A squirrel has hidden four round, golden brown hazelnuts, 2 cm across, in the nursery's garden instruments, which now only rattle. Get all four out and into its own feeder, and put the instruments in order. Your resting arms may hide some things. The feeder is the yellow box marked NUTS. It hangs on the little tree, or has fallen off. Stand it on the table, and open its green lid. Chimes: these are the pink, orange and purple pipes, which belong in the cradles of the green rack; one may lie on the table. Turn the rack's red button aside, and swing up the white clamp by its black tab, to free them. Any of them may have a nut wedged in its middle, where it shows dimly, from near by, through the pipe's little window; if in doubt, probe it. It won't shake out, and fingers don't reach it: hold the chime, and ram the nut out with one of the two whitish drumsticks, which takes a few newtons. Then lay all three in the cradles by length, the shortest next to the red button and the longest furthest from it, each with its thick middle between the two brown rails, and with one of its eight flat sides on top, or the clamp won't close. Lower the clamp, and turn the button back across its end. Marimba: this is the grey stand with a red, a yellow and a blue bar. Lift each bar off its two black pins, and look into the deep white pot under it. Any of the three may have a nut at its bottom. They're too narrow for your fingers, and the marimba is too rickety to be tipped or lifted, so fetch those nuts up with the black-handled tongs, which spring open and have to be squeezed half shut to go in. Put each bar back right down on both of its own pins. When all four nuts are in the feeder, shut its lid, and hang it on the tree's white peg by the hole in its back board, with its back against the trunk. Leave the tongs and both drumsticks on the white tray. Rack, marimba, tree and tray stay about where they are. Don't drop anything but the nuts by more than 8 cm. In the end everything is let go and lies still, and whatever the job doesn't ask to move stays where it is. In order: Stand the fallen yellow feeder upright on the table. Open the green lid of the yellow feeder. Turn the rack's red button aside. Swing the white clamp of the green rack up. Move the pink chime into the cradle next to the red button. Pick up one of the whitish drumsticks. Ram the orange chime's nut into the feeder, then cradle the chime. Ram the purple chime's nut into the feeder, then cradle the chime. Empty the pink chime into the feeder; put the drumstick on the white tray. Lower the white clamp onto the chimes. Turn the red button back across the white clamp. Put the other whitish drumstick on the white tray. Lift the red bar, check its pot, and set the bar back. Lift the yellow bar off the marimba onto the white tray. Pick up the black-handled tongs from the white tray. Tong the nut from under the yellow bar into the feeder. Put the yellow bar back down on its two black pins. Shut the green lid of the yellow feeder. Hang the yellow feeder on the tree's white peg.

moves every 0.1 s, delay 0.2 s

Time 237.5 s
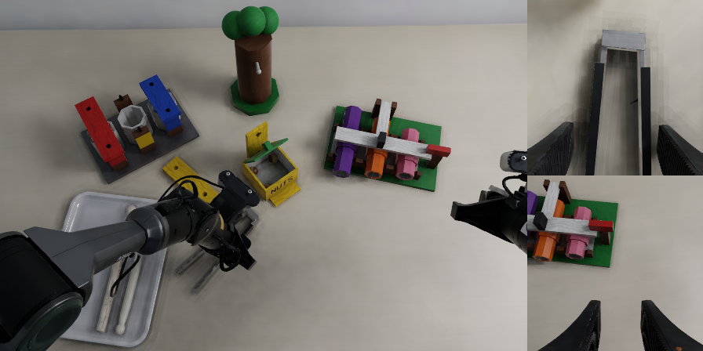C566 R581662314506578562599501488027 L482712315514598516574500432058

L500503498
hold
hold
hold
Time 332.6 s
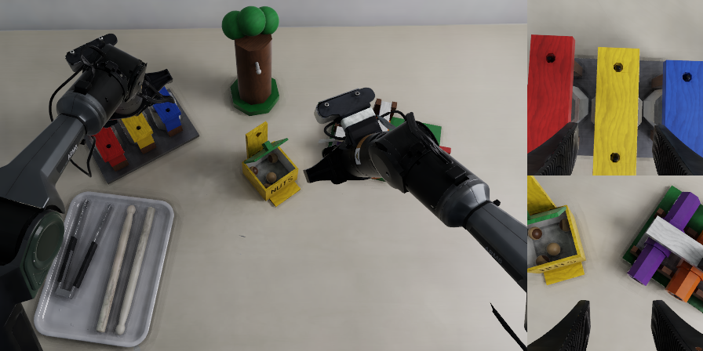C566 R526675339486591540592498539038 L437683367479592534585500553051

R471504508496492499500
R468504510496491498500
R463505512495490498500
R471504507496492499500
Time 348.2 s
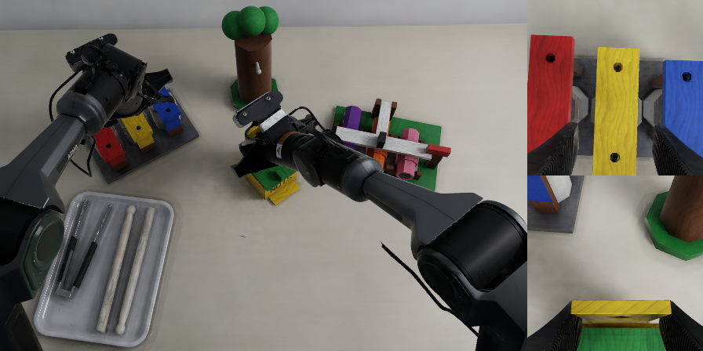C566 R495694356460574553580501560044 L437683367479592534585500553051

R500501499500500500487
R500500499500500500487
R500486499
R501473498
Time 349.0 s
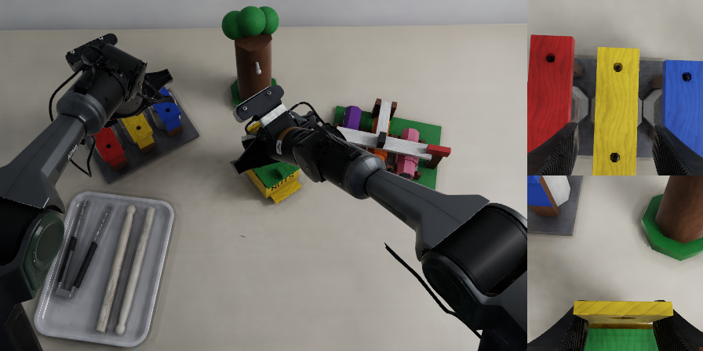C566 R496688358463576554583501555044 L437683367479592534585500553051

R503491528500522500490
R504496526499521500490
R504496520499516499490
R503494516500512500490
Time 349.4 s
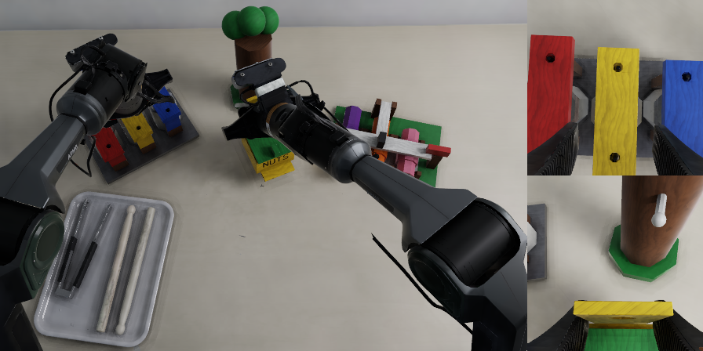C566 R497684369478575562595501532044 L437683367479592534585500553051

R502494514500510500490
R501494512500508500490
R501494511500507499490
R501494509500506499490
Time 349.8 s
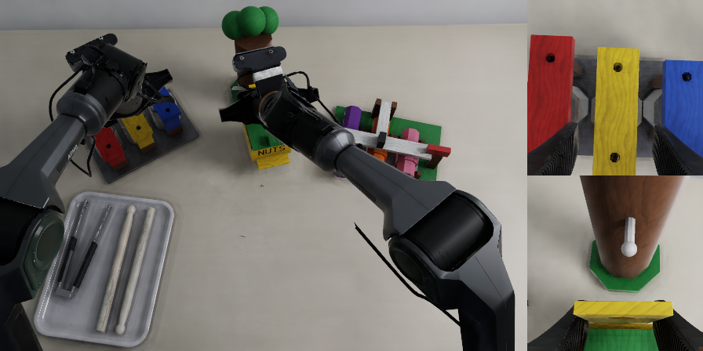C566 R498684373484575564597502522044 L437683367479592534585500553051

R501493509501504499490
R501493508
R500494508
R500494505
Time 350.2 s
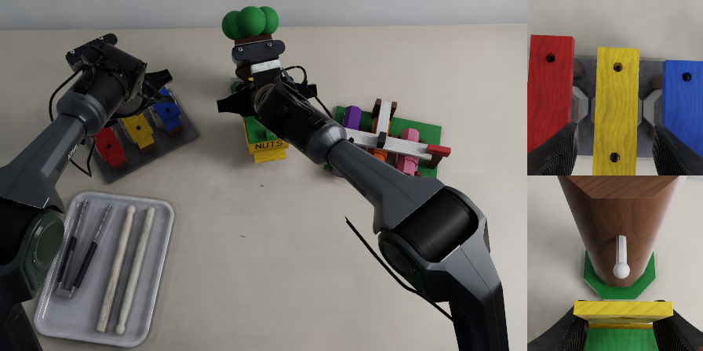C566 R497684376487575564598501519044 L437683367479592534585500553051

R501494503
R502494501
R502494501
R502494501
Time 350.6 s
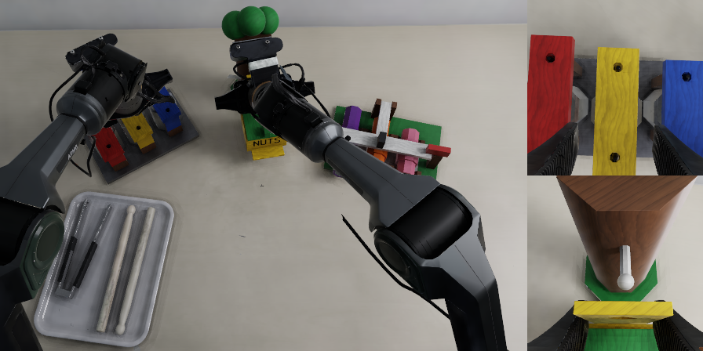C566 R497684377487575565598501519044 L437683367479592534585500553051

R502494501
R502495500
R501496500
R501497500
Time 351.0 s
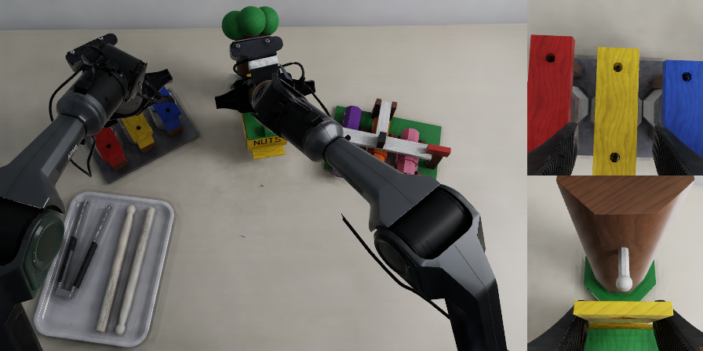C566 R497684377488575565598501518044 L437683367479592534585500553051

R500497500
R500497500
R500497500
R500497500
R500497500
R500498500
hold
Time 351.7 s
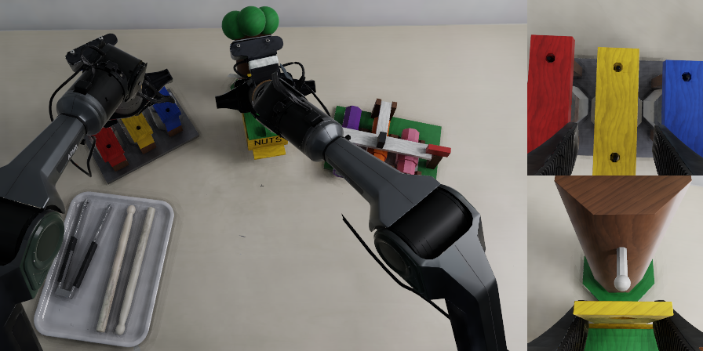C566 R497684377488575565598500518044 L437683367479592534585500553051

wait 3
R500499502
R499499505
R499499506
R499502506
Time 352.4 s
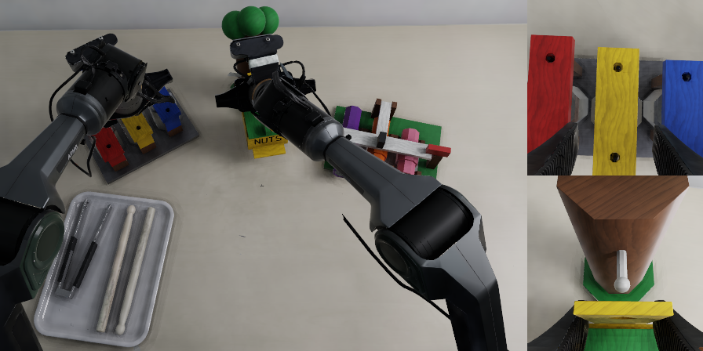C566 R497681378487574566598501518044 L437683367479592534585500553051

R499507505
R500509504
R500510503
R500510503
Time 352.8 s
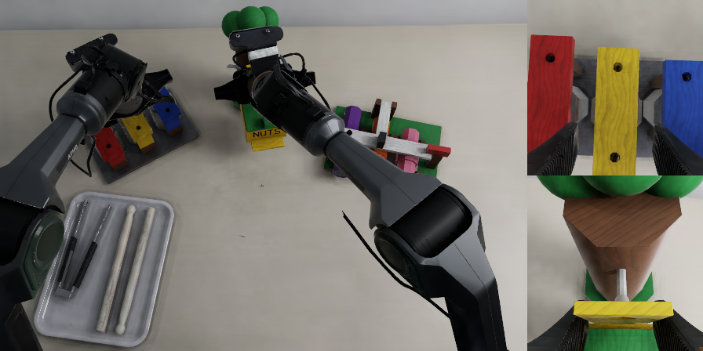C566 R497680379487574566598501518044 L437683367479592534585500553051

R500510503
R500509503
R500509503
R500508502
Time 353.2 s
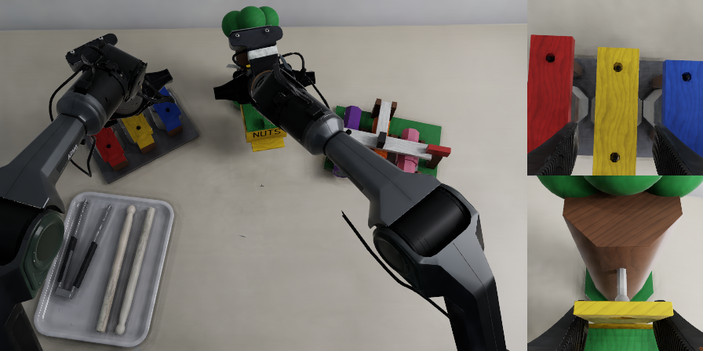C566 R497680379487575565598501518044 L437683367479592534585500553051

R500507502
R500505502
hold
R498498499
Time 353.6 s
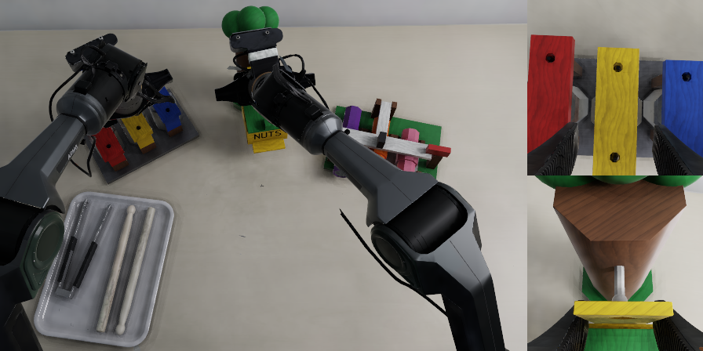C566 R497683380488576564598500518044 L437683367479592534585500553051

R498498499
R498499499
R499499499
R499499499
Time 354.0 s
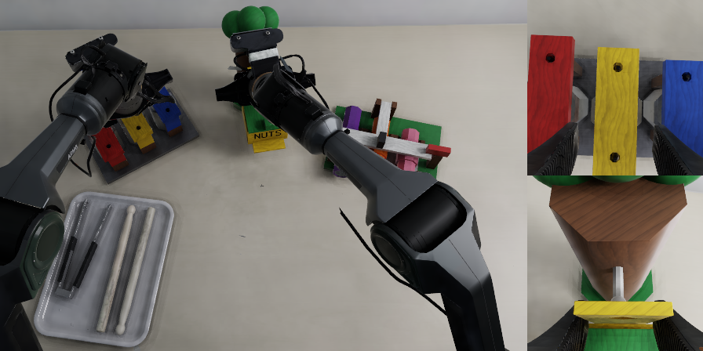C566 R497683380488575565598500518044 L437683367479592534585500553051

R499499499
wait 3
R499499501
R499499502
R498498503
R499499503
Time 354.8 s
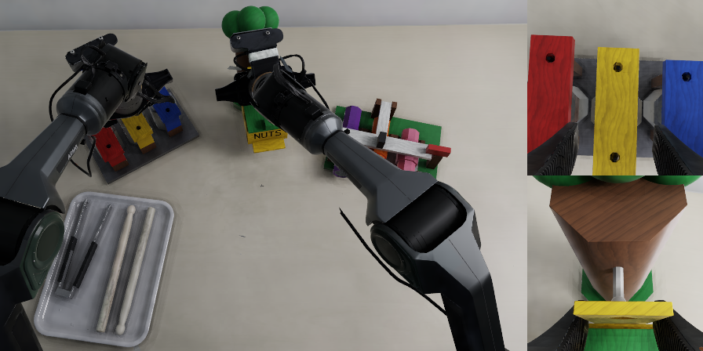C566 R497683380488575565598501518044 L437683367479592534585500553051

hold
hold
hold
hold
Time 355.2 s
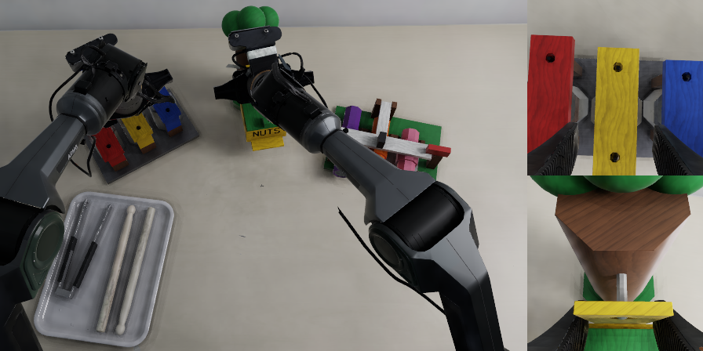C566 R497682380488575565598500518044 L437683367479592534585500553051

hold
hold
hold
hold
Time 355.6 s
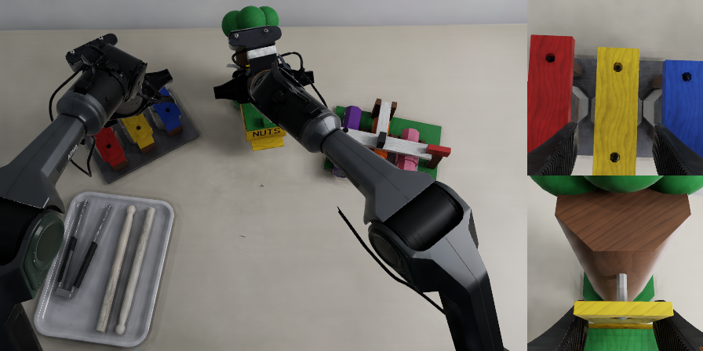C566 R497682380488575565598500518044 L437683367479592534585500553051

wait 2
R499501503
R499501505
R498502507
R499502507
R500503507
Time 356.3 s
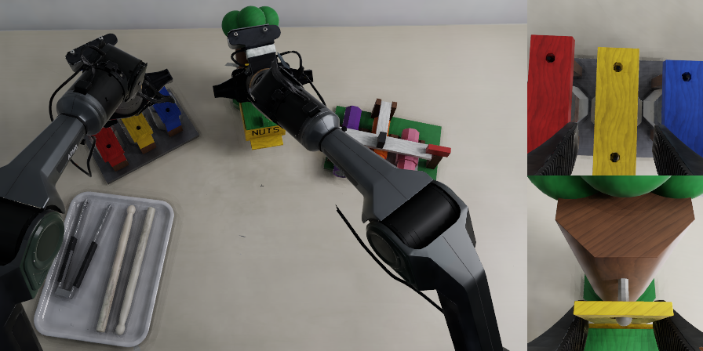C566 R496683382487575565598501518044 L437683367479592534585500553051

R500503507
R500504508
R500505508
R501504505
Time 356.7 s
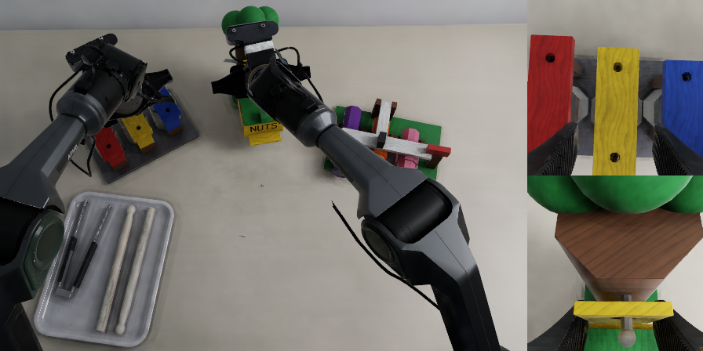C566 R495683384487575565598501519044 L437683367479592534585500553051

R502503502
R502503502
R502503502
R502503502
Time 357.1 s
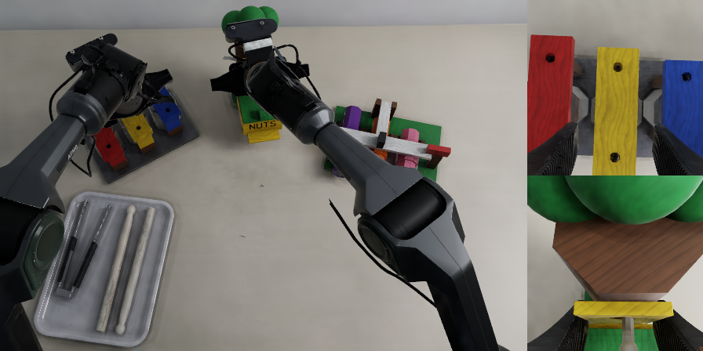C566 R495683385487575565598501518044 L437683367479592534585500553051

R502503501
R501501501
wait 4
R501501501500500500523
R501501500500500500523
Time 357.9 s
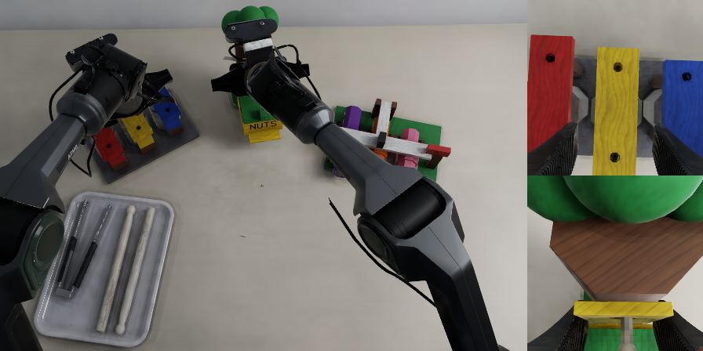C566 R495684385487575565598500519044 L437683367479592534585500553051

R501501500500500500516
R499501497
R498502496
R499502497
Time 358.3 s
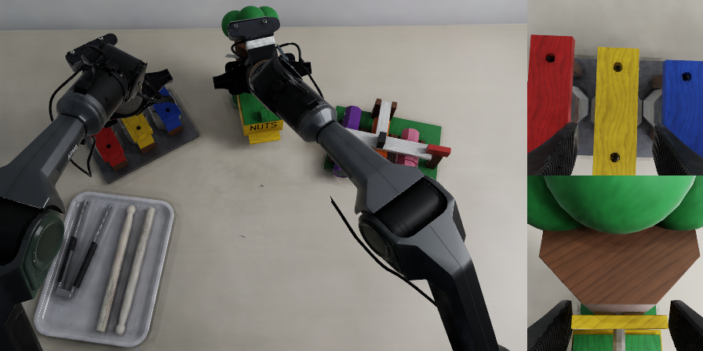C566 R496684386487575565598501518066 L437683367479592534585500553051

R499502497
R501491487
R503480477
R504469470
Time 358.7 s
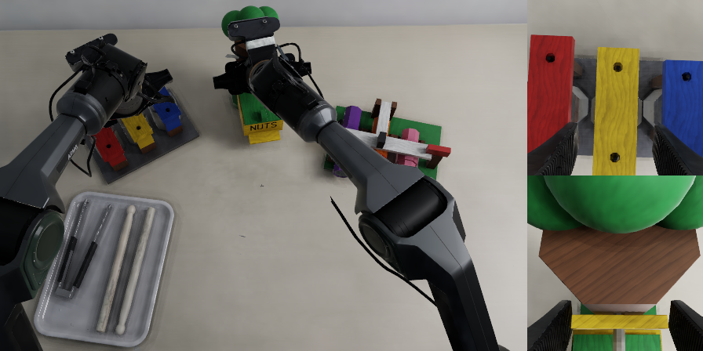C566 R496684386487575565598501518066 L437683367479592534585500553051

R504462469
R504472479
R504485490
R503496496
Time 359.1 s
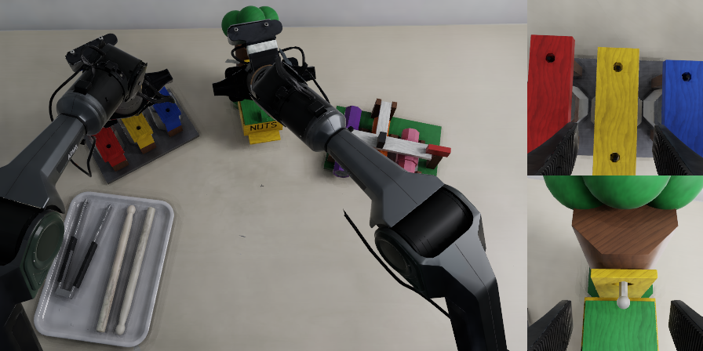C566 R496674377486575565598501519066 L437683367479592534585500553051

R503500498
R503500498
R503499499
R503499499
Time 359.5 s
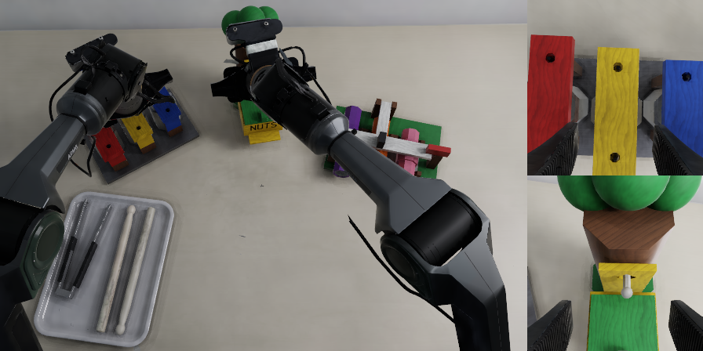C566 R496673376486575565598501519066 L437683367479592534585500553051

R502498500
hold
hold
hold
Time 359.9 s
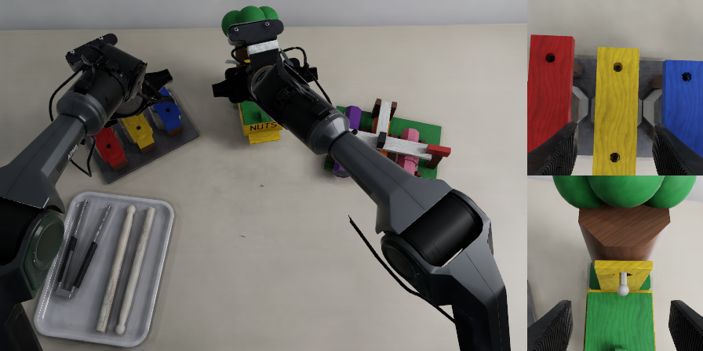C566 R497673376487575565598500519066 L437683367479592534585500553051

hold
hold
hold
hold
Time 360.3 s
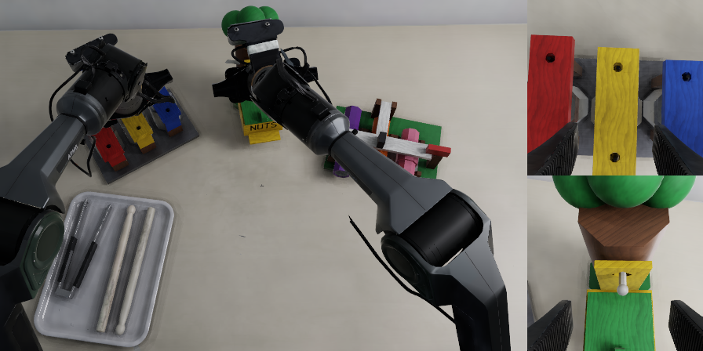C566 R497673376487575565598500519066 L437683367479592534585500553051

hold
hold
hold
hold
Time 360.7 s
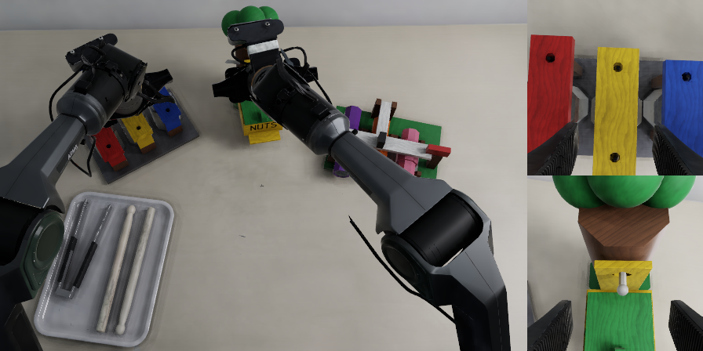C566 R497673376487575565598500519066 L437683367479592534585500553051

hold
hold
hold
hold
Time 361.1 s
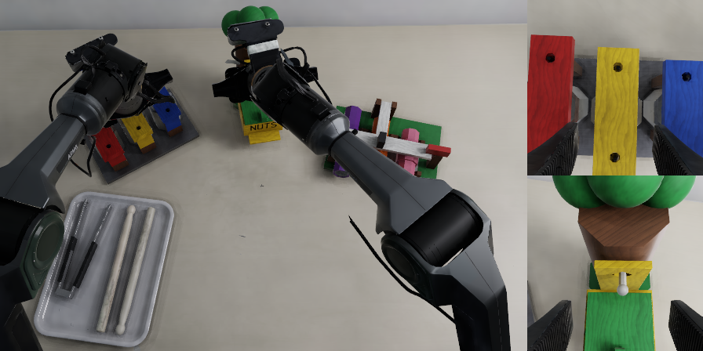C566 R497673376487575565598500519066 L437683367479592534585500553051

done
